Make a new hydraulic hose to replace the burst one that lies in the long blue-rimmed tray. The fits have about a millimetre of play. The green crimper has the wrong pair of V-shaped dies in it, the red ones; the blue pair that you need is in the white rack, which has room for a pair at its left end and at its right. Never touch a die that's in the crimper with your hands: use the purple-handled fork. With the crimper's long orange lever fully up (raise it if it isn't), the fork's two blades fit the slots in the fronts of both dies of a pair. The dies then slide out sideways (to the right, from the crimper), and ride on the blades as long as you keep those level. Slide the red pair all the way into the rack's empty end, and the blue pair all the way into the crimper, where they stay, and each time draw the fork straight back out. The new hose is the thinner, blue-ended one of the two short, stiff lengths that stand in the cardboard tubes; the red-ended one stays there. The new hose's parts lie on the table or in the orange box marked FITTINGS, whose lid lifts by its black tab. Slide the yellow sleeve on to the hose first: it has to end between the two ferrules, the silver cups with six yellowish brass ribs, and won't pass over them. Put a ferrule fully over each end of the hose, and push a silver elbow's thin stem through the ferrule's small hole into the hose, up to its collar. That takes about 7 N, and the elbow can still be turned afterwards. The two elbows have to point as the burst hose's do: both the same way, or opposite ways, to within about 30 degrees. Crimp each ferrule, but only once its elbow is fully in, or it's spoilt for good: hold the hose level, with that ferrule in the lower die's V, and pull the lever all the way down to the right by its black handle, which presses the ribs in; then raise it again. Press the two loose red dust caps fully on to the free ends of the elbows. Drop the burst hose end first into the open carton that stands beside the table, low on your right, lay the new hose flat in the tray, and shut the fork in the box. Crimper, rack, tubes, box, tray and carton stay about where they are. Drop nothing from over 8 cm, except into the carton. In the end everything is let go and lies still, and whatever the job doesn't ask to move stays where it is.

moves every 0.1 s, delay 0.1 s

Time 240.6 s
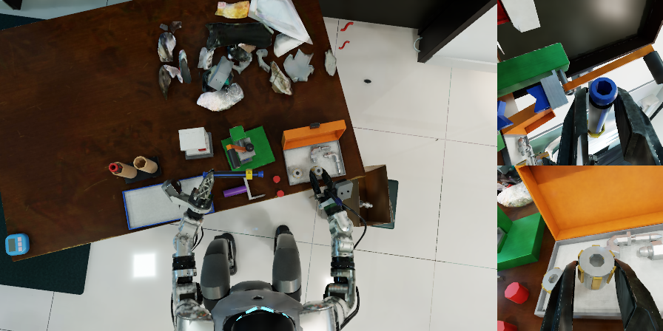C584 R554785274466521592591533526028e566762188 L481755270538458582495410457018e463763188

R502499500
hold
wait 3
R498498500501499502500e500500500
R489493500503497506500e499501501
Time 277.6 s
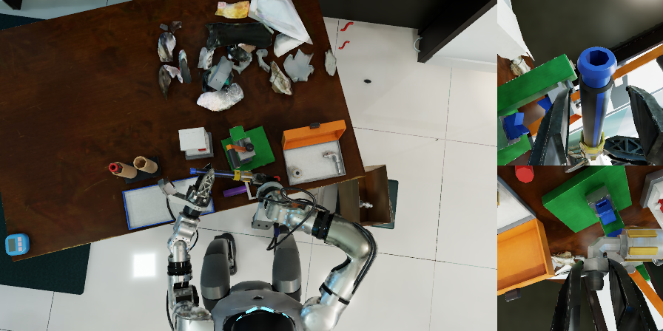C584 R514760268480585550405471512019e564711227 L481750273540476588523409465043e461763186

R488502504503502513490 L503498503499496512500
R488502503503502512490 L503498502500496511500
R490501503503502511490 L502499502500497510500
R490500503502501510490 L502500502500497509500
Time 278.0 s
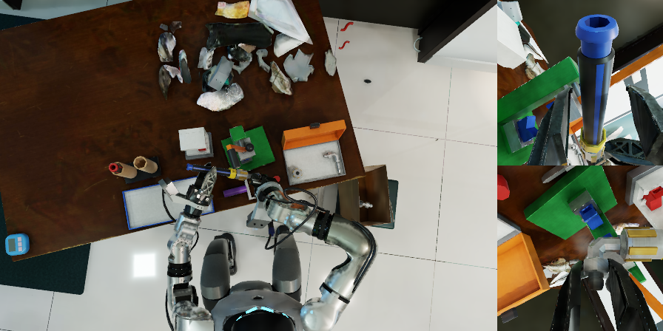C584 R510763268469580551411456515019e565715227 L482749274539482591537413467043e460763186

R491500503502501509490 L502501502500497509500
R492499503502501508490 L502500502501497508500
R492499503502501508490 L502500501501498507500
R492499502502501507490 L502500501500498506500
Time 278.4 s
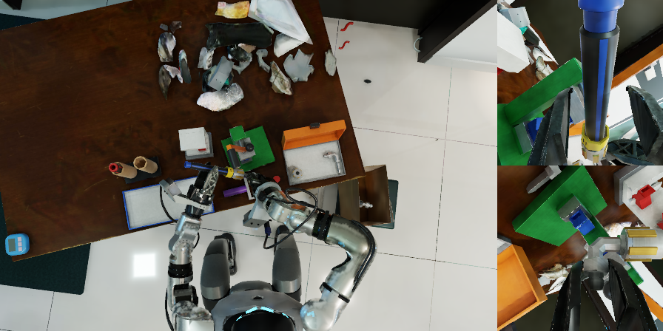C584 R508764269463577552416448516019e565718226 L482750274537486592546417469043e460763186

R493500502502501507490 L502500501500498506500
R494499502502500505490 L501500501500498505500
R494498501502500505490 L501500501501499505500
R494498501502500505490 L501500501501499505500
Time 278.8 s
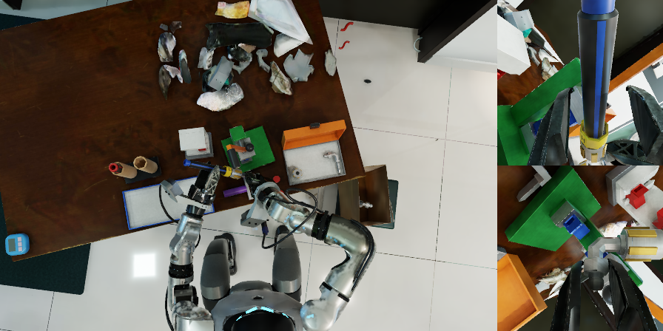C584 R506765269459574553419443517019e566720226 L483750274536488592550419470043e460763186

R495498502502500505490 L501501501501499505500
R494498501502500505490 L501500501501499504500
R494498501502500505490 L501500501501499504500
R495498501502500504490 L501500501500499504500
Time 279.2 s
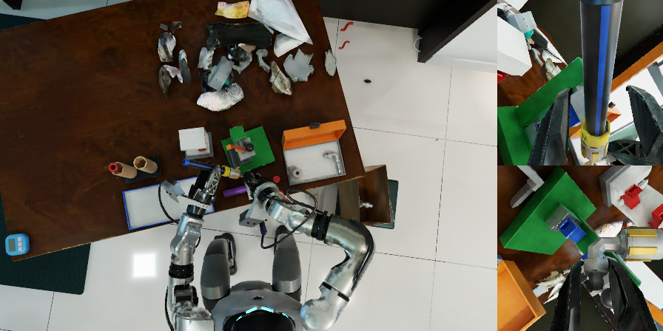C584 R505766269456572554422440518019e566721226 L483750275536489593554421470043e460763186

R495498501502500504490 L501501501500498505500
R494498501501500505490 L501500501501498505500
R494498501501500505490 L501500501501499505500
R495498501502500505490 L501501501501499504500
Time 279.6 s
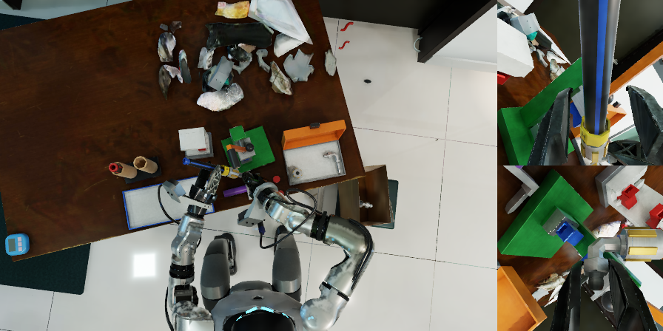C584 R504766269454570554424437518019e566722226 L483751275534491593557423471043e460763186

R496499502502500505490 L501501501501499504500
R496498502502500504490 L501500501501499504500
R496497502502500503490
R497496501
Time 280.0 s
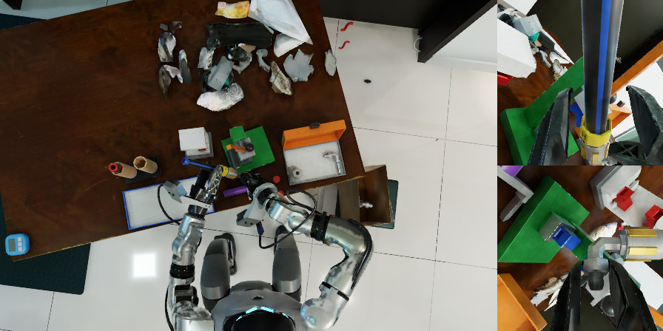C584 R503767269451568555427434518019e566724226 L483751275534492594560425472043e460763186

R498496501
R499496501
R498497501
R498497501
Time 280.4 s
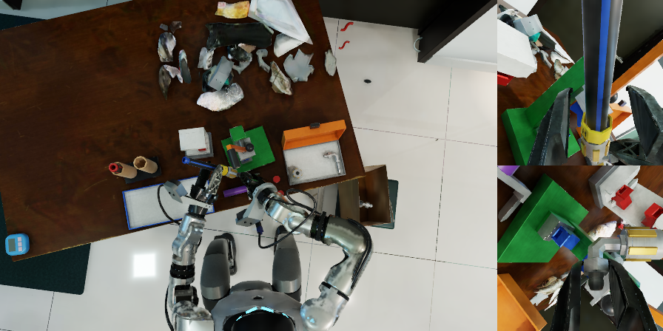C584 R503767269452568555428433518019e565724226 L483751275534492594561426472043e460763186

R498497501
R499497500
R499497501
R499497501
R498497501
R498497501
R499497501
R499497501
R499497501
R499497501 L500500500500500500460
R499497501 L500500501500500500460
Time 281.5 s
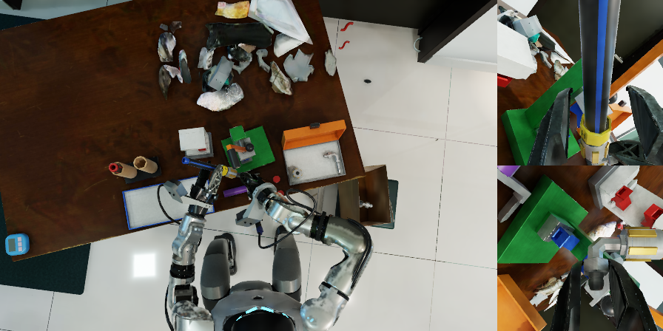C584 R502767269451568555428433518019e565724226 L483751275534492594561426471036e460763186

R499497501 L500500501500500500472
R499498500 L501500500500500499484
L501501499500500499484
L501501499500500500484
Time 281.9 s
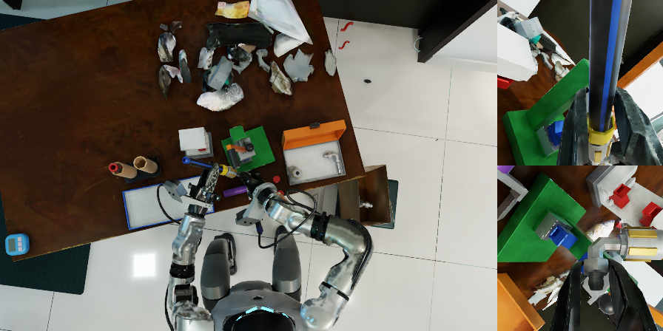C584 R502766270451567556428433517019e566724226 L483751275533491594561426472017e460763186

hold
L502501499
L502501499
L502502499
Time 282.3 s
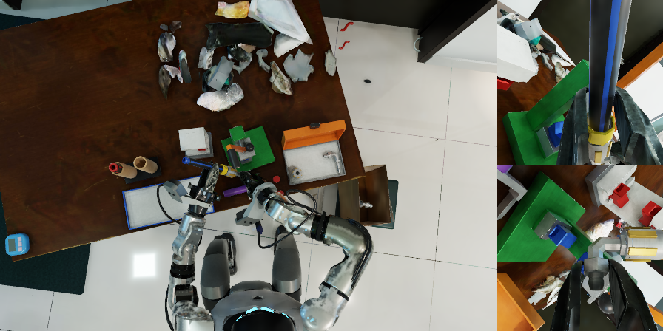C584 R502766270451567556428432517019e566724226 L483750275533491594562427472017e460763186

L502502499
L501502499
L501502499
L502502499
L502502499
R500500499499500500523 L501502499
R500500500499500500523 L501502499
R500501500499500500517 L501502499
L502502499
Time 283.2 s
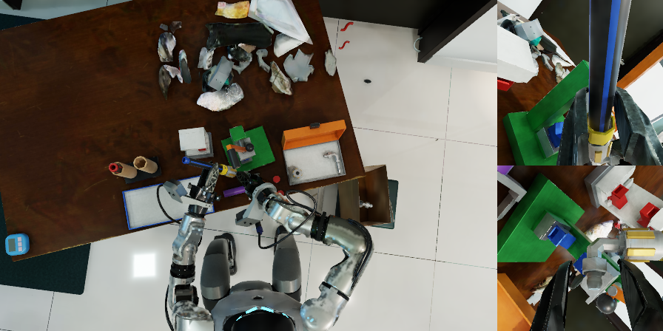C584 R502766269450567556428433517039e566724226 L483750275532491594562427472017e460763186

L502502499
L502502499
L502502499
L502502499
L502502499
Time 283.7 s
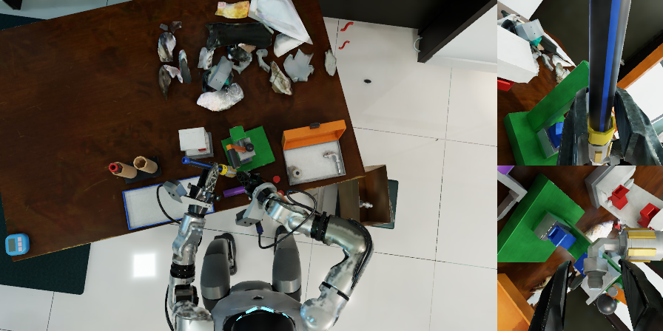C584 R502766270450567556428433517039e566724226 L483750275532491594562427472017e460763186

L502502499
L502501499
L502501500
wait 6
R501498500499502503500e502501499
R503494501494507510500e506506495
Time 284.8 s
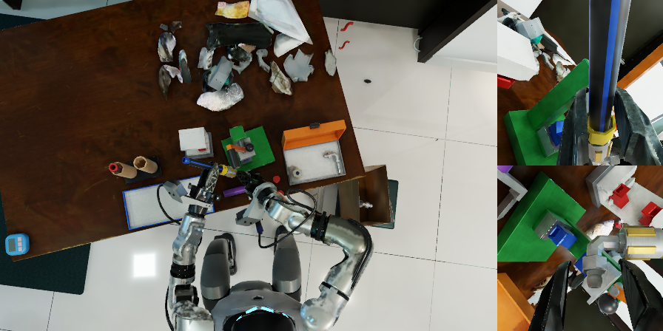C584 R502766270451567556428432518039e566725225 L483751275533492594562426472017e461763186

R507489503488514520500e512511491
R512482507484519527500e516513486
R517479508483520528500e518512484 L497499500
R519482507485518525500e516510485 L495497501
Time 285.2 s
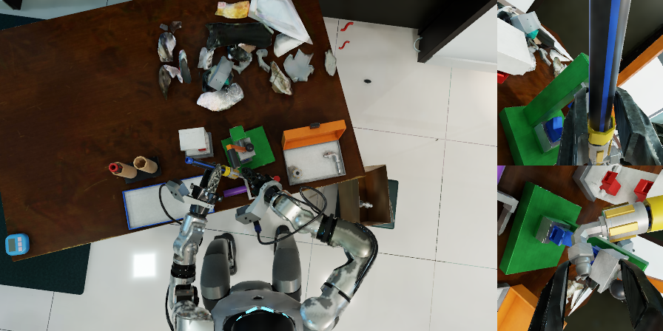C584 R506763271444562555455421542040e570728222 L484752275535492593561426471017e461763186

R514485505490513518500e511506489 L496498501
R507491502495506509500e506502494 L496498501
R503497500498502503500 L496498501
R503501499 L496498501
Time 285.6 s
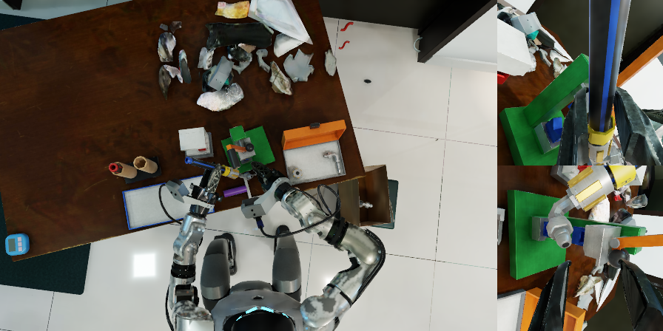C584 R509758273441556558473419552040e573730219 L484752275535492593561426471017e461763186

R503503498 L496498501
R503503498 L496498501
R503503498 L496498501
R503503498 L496498501
R503503498 L497498501
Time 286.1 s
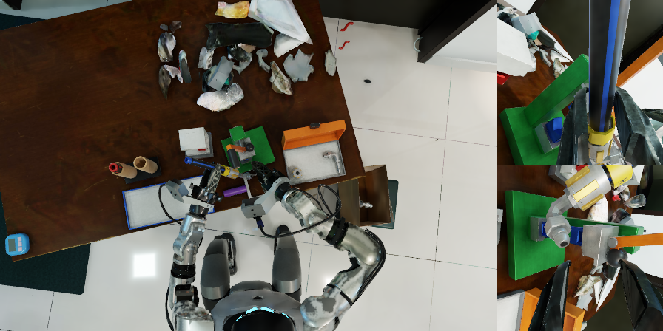C584 R509758273441556558473419552040e573730219 L484751275534492594561426472017e461763186

R503503498 L498499500
R503503499
R503503499
R502503499
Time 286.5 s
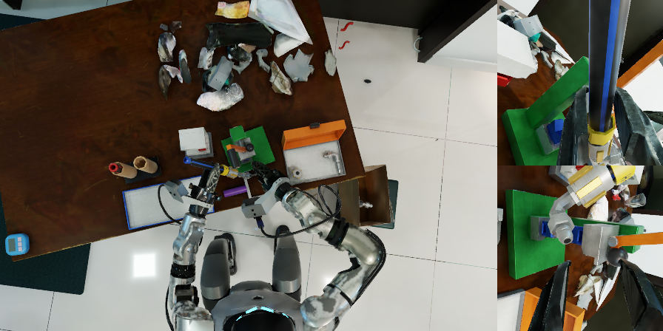C584 R509758273441556558474419552040e573730219 L484751275533492594561426472017e461763186

R502503499
R502503499
R501502499
hold
hold
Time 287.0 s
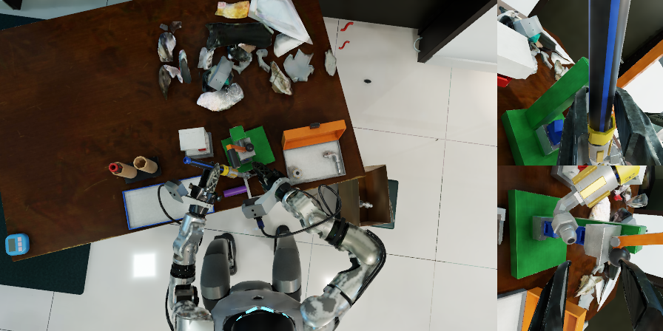C584 R509759273441557557473419552040e573730219 L484751275533492594561426472017e461763186

R501503499498500501500e501501499
R502510496493502504500e502506497
R504518493487504510500e503512493
R506524491481507516500e504517489
R507527490477509523500e505521485
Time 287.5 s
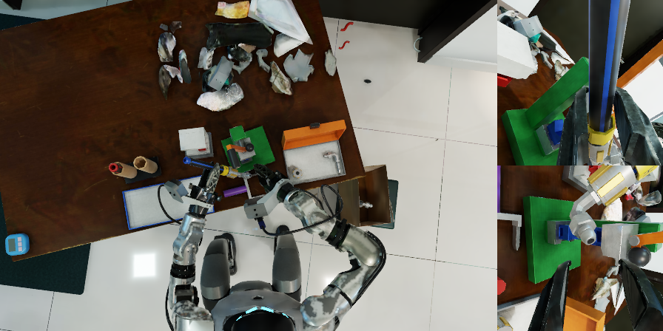C584 R511766270438559552483426565040e574734216 L483751275533492594561426472017e461763186

R510526490474513528500e506523481
R515523493474518532500e506524476
R522519496475523535500e506523473
R531517501478527535500e506521470
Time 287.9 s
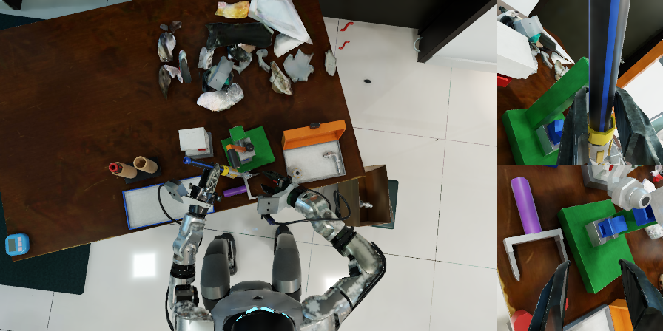C584 R517778265429552547522453585040e577742208 L483751275533492594561426472017e461763186

R541515504481530534500e506518468
R549514506485533530500e505514469
R554513505489533526500e504510470
R552512502492530520500e503507474
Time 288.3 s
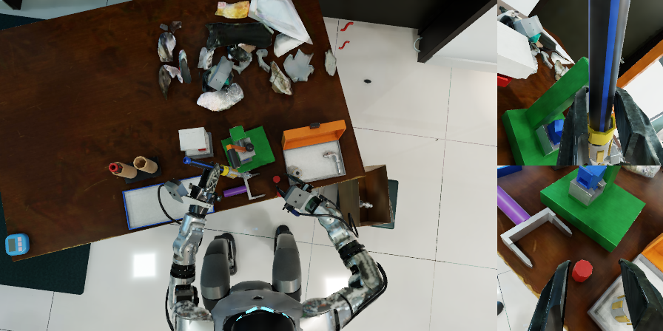C584 R533785265435539565566487574040e579748197 L483751275533492594561426472017e461763186

R544509500494524515500e502505480
R529505500497516509500e501502487
R514502500499507505500e500501495
R504501499499502502500
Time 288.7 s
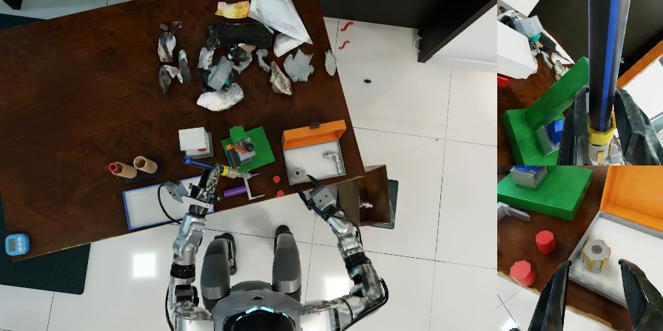C584 R545787266446534577582499558040e579750191 L483751275533492594561426472017e461763186

R500502497
R498502497
R498502497
R498502497
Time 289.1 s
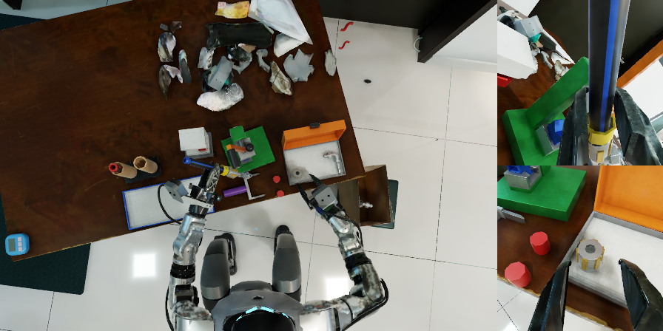C584 R545787266447534577582500557040e579750191 L483751275533492594561426472017e461763186

R498502497
R498502497
R498502497
R498502497
R498502497
R498502497
R498501497
R498501497
R499501498
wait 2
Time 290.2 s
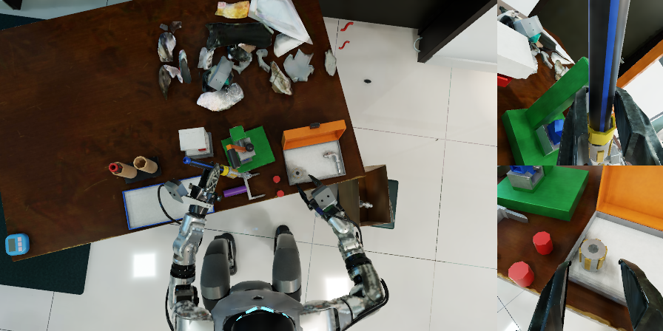C584 R545788266446535576582501558040e579749191 L483751275533492594561426472017e460763186

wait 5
L504501500500503500490e498499501
L514503497500510502490e495497504
L527508493501519505490e490495507
L539513488500527506490e487493510
L540517482499531505490e486491512
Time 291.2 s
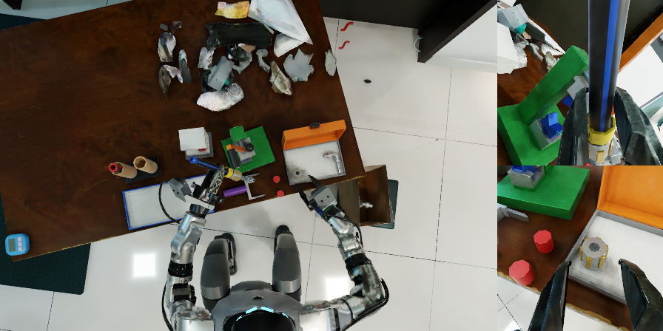C584 R545788266446535576582501558040e579749191 L489752274547492588560430462017e458762188

L537519477497532504490e486490512
L528519475495529502490e487490511
L519515478495524501490e489491510
L511510485496516500490e493494507
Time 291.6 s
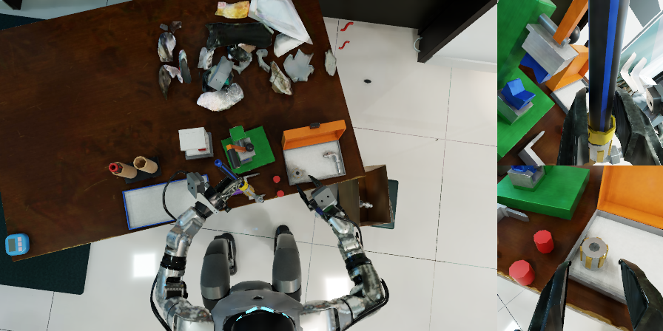C584 R545788266446535576582501558040e579749191 L501759265578498563545432442017e453758191

L505504493498507499490e498497504
L502501498
L500498501
L499498501
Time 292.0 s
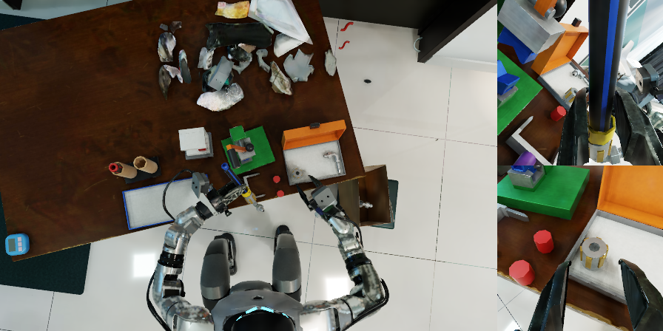C584 R545788266446535576582501558040e579749191 L503760263582499558542431441017e452757192

L499498501
L499498502
L499498502
L499499501
L499499501
L499499502
L499499502
L499499502
L499498502
L499498502
L507500496498505499490e500498505
L524506482496518500490e500495513
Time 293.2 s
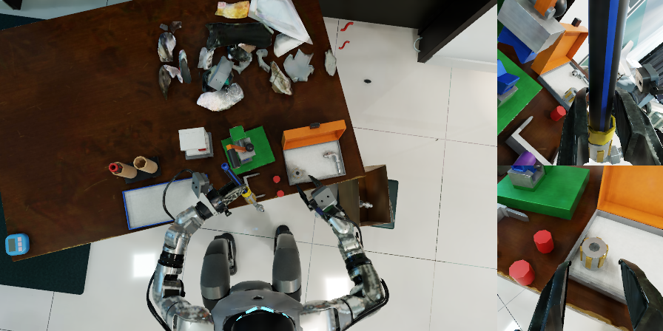C584 R545788266446535576582501558040e579749191 L503761263582499557541431440017e452757193

L539514464491533500490e500491522
L541521449486543501490e501487529
L530525443481544503490e501485529
L515523448480537504490e501486524
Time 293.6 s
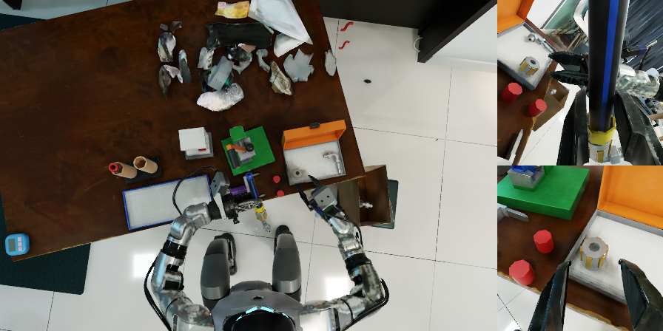C584 R545788266446535576582501558040e579749191 L517765247599504513512424436017e452754201

L504516464484524504490e500490516
L500508483491511502490e500495507
L499502495496503500490
L499499502
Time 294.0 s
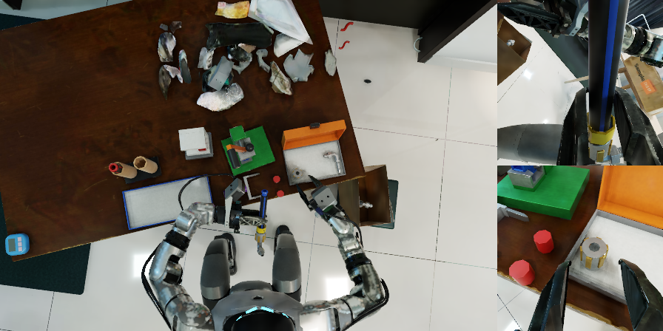C584 R545788266446535576582501558040e579749191 L518769237599508491502416445017e452751205

L499498503
L499498503
L499497503
L499497503
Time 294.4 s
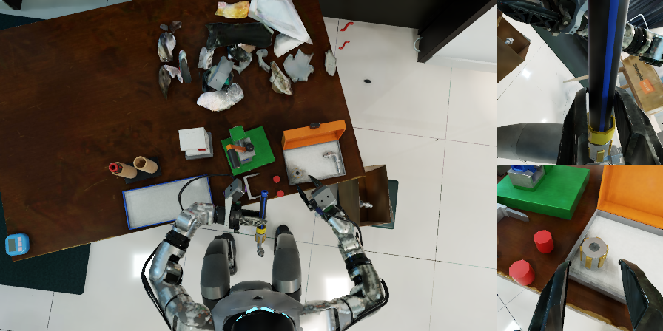C584 R545788266446535576582501558040e579750191 L518769237599508491502416446017e452751205

L499498503
L500498504
L500498504
L499498503
L499497503
L500497503
L500497503
R498503503 L499498504
R497505505 L499498504
R497507507 L499498504
R497508506 L500498503
R496507506 L500497503
